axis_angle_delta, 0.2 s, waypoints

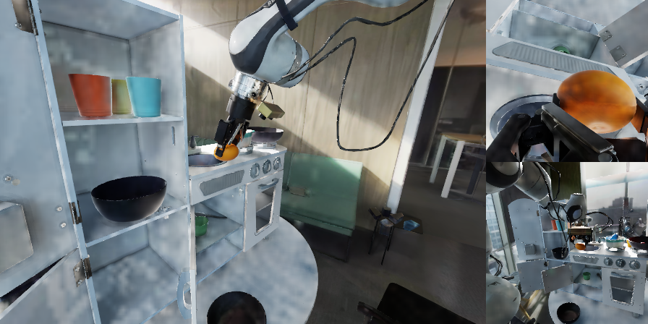R 613 44 500, 27 17 -95, -40 92 5, 68. Camera 131 413 643, 71 -65 -27, -67 -75 4

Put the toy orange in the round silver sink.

position: 5.7 -0.8 2.2; rotation: -0.26 -0.57 -0.78 4.0; gripper: 2.8
